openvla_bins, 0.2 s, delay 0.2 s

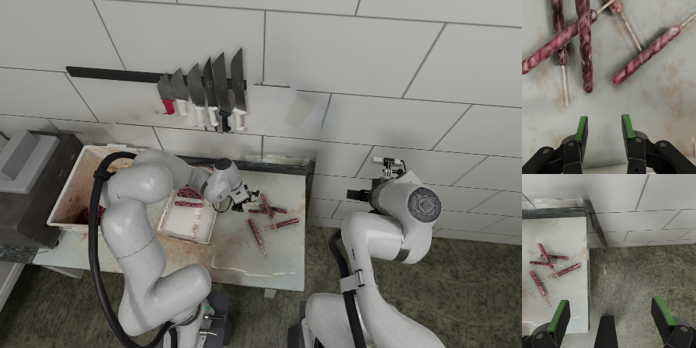R 340 68 902, 3 2 100, 100 9 -4, 91. L -89 155 1361, 17 57 80, -23 82 -53, 43. Camera 1356, 2 -52 -85

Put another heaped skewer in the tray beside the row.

128 128 128 128 128 128 255 138 131 130 127 130 128 120
